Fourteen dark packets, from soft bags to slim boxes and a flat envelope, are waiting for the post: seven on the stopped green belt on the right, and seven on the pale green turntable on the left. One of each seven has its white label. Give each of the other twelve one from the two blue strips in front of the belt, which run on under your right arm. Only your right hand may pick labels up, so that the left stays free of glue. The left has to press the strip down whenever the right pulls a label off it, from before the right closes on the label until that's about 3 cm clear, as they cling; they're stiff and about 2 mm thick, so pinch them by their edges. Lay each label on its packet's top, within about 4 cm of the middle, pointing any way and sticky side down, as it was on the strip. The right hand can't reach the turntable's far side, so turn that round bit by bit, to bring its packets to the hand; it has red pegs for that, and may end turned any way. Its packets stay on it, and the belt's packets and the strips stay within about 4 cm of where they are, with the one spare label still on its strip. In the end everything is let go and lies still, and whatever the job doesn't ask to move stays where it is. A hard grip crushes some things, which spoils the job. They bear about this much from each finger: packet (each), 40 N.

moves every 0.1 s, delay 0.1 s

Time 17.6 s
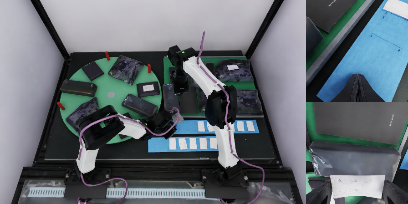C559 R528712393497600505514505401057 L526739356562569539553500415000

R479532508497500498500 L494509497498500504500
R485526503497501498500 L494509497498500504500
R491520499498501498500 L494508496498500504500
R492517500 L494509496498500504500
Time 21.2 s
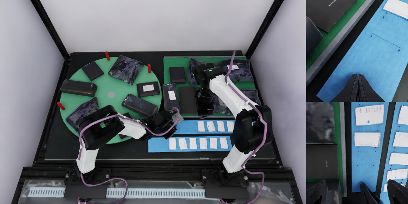C559 R554711361500600496504496400067 L526739356562569539553500415000

R512526490504502501500 L494509497498500504500
R508530498505502501500 L494508497498500504500
R506532502506501501500 L494509497498500504500
R504523506506501501500 L494509497498500504500
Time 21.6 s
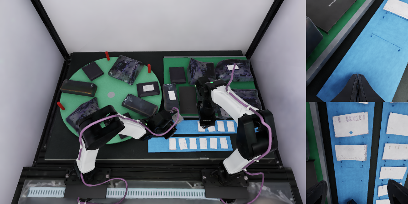C559 R557720354501600493503493400067 L526739356562569539553500415000

R503519510507501501500 L494509497498500504500
R502516512507501501500 L495509496498500504500
R503517509505501501500 L494509496498500504500
R504516507503501500500 L494509496498500504500
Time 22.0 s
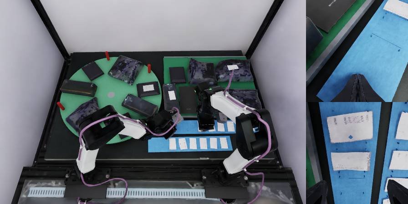C559 R558729353500600496503496400067 L526739356562569539553500415000

R504513508503501500500 L494509497498500504500
R504510508503501500500 L494509497498500504500
R504509506 L494508497498500504500
R504508505 L494509497498500504500
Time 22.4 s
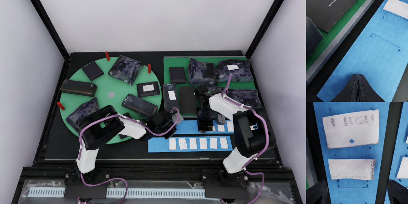C559 R557734354500600497503497400067 L526739356562569539553500415000

R504508505 L494509496498500504500
R504507505 L494509496498500504500
R505504504 L494509496498500504500
R505502504 L494509497498500504500
